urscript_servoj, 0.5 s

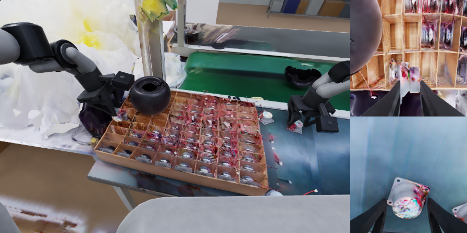R joints -45 68 -40 -90 -50 -72 -53, 445 -349 22, 0 -1 -100, 13 99 -1, 49. L joints -82 73 -82 -103 18 0 -68, 428 238 109, -6 -30 -95, -97 24 -2, 22. Torso joints 480. Base. Camera 62 60 459, 70 0 -72, -1 -100 -1
servoj([-0.7803, 1.1938, -0.6939, -1.5757, -0.8670, -1.2560, -0.9202]) # right
rq_move(116) # right
servoj([-1.4251, 1.2727, -1.4275, -1.7984, 0.3123, -0.0031, -1.1869]) # left
rq_move(192) # left
set_torso([0.480])
set_base([0.000, 0.000, 0.0000])

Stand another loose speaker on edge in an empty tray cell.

servoj([-0.7803, 1.1938, -0.6938, -1.5757, -0.8681, -1.2560, -0.9187]) # right
rq_move(113) # right
servoj([-1.4059, 1.2735, -1.4439, -1.8011, 0.2984, -0.0060, -1.1594]) # left
rq_move(228) # left
set_base([0.000, 0.000, -0.0002])
